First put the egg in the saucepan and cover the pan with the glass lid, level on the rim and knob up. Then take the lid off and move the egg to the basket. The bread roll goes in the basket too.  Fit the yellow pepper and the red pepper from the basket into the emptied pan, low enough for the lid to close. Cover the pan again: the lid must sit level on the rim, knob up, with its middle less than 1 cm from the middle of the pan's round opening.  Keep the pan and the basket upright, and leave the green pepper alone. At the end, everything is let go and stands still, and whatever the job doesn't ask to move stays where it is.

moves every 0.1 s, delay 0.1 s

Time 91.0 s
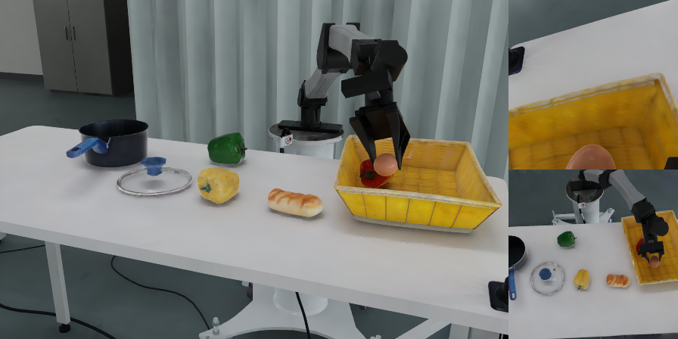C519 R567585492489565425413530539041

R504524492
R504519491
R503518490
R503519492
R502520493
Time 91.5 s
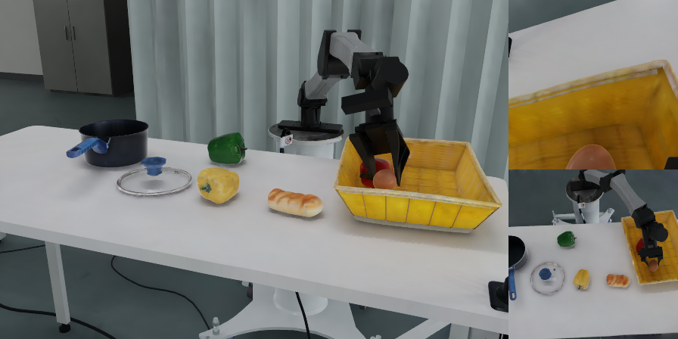C519 R567592490488566426413530540041

R502518495
R502519495500501500500
R501520495
R501522495
R501521496
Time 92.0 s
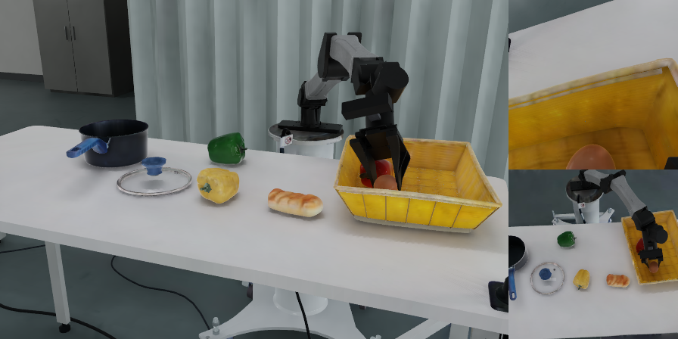C519 R567594489488565425413530540041

R501518497
R501514498
R501512498
R502512498
R502512498
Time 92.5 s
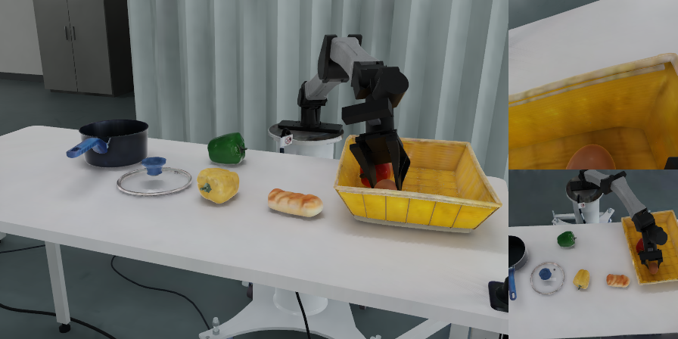C519 R567596488488565425413530540041

R501513499
R500512501
R500506501
hold
hold
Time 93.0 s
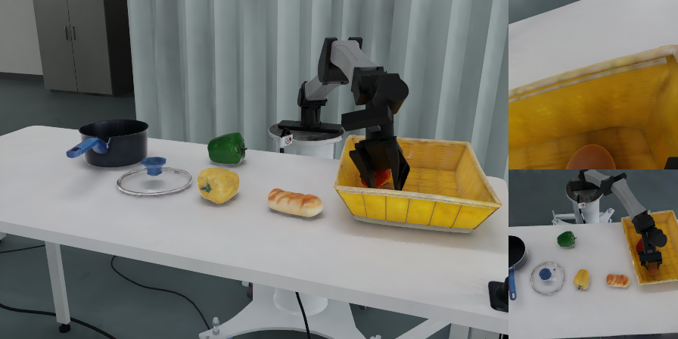C519 R567599488488565425414530541041

hold
hold
R500500501501500500516
R501500501501500500516
R500500501501500500511
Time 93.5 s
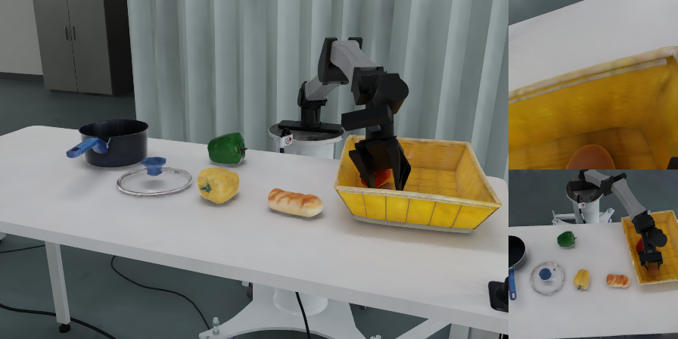C519 R567599488488565425414530541052

hold
hold
hold
hold
R500497507502497501500
